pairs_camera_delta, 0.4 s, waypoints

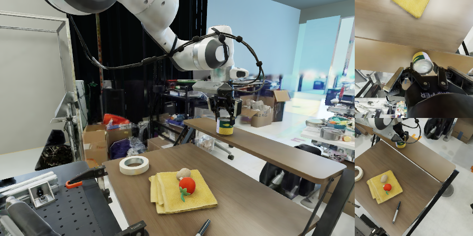R 188 15 789, 14 92 36, -65 -19 73, 65. Camera 391, 0 -97 -25

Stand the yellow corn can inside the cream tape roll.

position x=-56 y=-34 z=-17 rotation rx=-0.3 ry=-3.6 rz=-0.4 grip=-40
